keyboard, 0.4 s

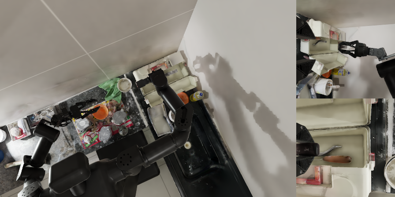R 57 1287 321, 6 98 17, -41 -13 90, 25. L -324 1169 130, 88 26 41, 42 0 -91, 39. Camera 1490, 0 99 14, 100 0 0

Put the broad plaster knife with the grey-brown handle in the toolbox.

R> d30 f42 w15 i2 l3 x25
